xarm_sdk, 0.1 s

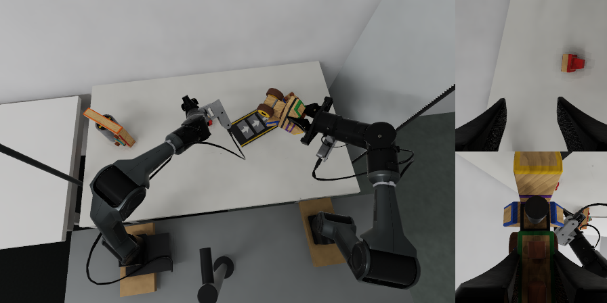R 301 -221 271, 61 65 -45, -78 60 -19, 31. L 420 82 136, 67 11 -74, -66 -36 -66, 58. Camera -46 -5 908, 37 -2 -93, -9 -100 -2
right.set_servo_cartesian([301.1, -220.7, 271.0, -157.2, 60.9, -107.5])
right.set_gripper_position(283)
left.set_servo_cartesian([420.0, 82.2, 135.9, -138.3, -9.8, -70.0])
left.set_gripper_position(527)

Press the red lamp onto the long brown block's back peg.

right.set_servo_cartesian([301.1, -220.8, 271.3, -157.2, 60.9, -107.5])
right.set_gripper_position(0)
left.set_servo_cartesian([423.7, 83.2, 130.8, -140.1, -16.0, -59.6])
left.set_gripper_position(492)
